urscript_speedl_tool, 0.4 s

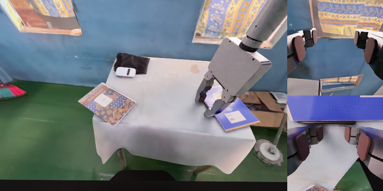R 266 489 349, -11 99 -3, 21 -1 -98, 65. L -831 395 597, 26 -17 95, -5 -98 -17, 102. Base. Head 0 50. Camera 503, 0 76 65, 100 0 0

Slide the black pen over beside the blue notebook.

speedl(in_tool([0.055, -0.007, -0.006, 0.03, 0.00, 0.25]), a=5) # right
rq_move(87) # right
speedl(in_tool([0.000, 0.000, 0.000, 0.00, 0.00, 0.00]), a=5) # left
rq_move(0) # left
set_base([0.000, 0.000, 0.000])
set_head([0.00, 0.00])
